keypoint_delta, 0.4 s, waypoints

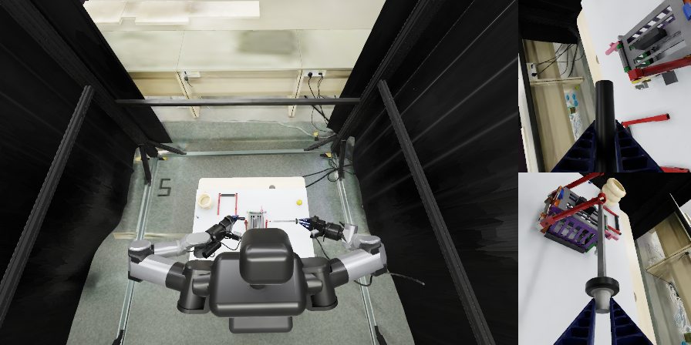R 255 1262 253, -87 39 31, -1 -64 77, 16. L -118 1209 265, 57 60 57, -24 78 -58, 19. Camera 1440, 1 91 42, 100 -1 0

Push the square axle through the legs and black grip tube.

R500500500500490512501510488 L576531494541447512523475491
